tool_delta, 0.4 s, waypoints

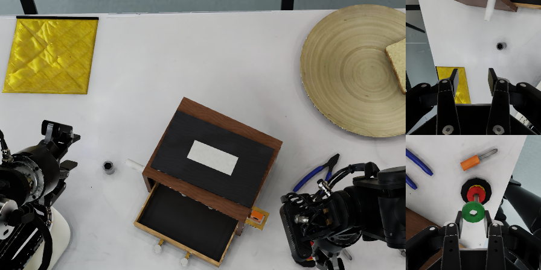R 189 1091 179, -14 99 -3, 24 0 -97, 34. L -220 975 314, 23 82 53, -17 57 -81, 45. Camera 1175, 0 94 33, 100 0 0

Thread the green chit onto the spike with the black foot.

R503505504500500497466 L500500500500500500501
